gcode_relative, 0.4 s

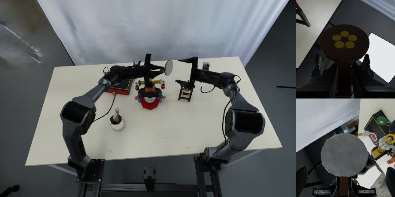R 391 -176 288, 56 78 -29, -54 8 -84, 99. L 393 -79 300, 28 -92 -27, 53 -9 84, 16. Camera -161 4 934, 53 -2 -85, -5 -100 -1

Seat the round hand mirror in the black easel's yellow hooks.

T1 G91 G1 X0.0 Y0.0 Z0.0 A0.0 B0.0 C0.0 S99.8
T2 G91 G1 X0.2 Y-0.5 Z-0.4 A0.0 B0.1 C0.0 S0.0
